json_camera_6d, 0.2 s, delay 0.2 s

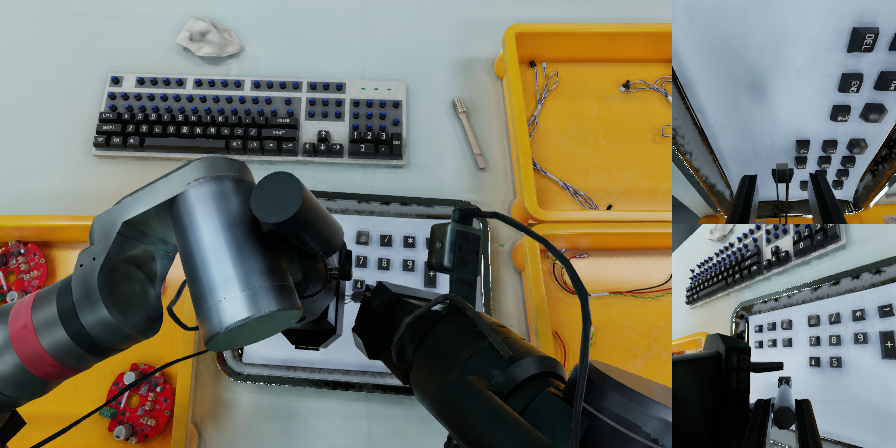R 47 78 461, -40 -26 88, 87 21 45, 14. L -5 88 527, 28 29 91, 8 -96 28, 34. Camera 604, -1 -29 -96
{"right": {"position": [0.047, 0.078, 0.461], "rotation": [0.305, -0.943, -0.136, 0.866, 0.215, 0.452], "gripper": 0.014}, "left": {"position": [-0.005, 0.088, 0.527], "rotation": [-0.957, 0.003, 0.292, 0.082, -0.957, 0.279], "gripper": 0.034}}

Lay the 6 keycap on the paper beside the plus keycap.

{"right": {"position": [0.048, 0.077, 0.461], "rotation": [0.306, -0.942, -0.137, 0.866, 0.215, 0.452], "gripper": 0.000}, "left": {"position": [-0.002, 0.091, 0.536], "rotation": [-0.957, 0.003, 0.290, 0.082, -0.956, 0.280], "gripper": 0.034}}
